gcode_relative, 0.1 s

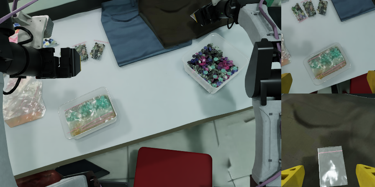R 650 -129 89, 61 49 -62, 62 -79 -2, 65. L 274 276 315, 47 -1 -88, 1 -100 2, 94. Camera -4 -2 745, 42 13 -90, 5 -99 -12

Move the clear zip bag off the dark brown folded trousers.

T1 G91 G1 X1.9 Y1.4 Z-1.8 A0.0 B0.0 C0.0 S64.6
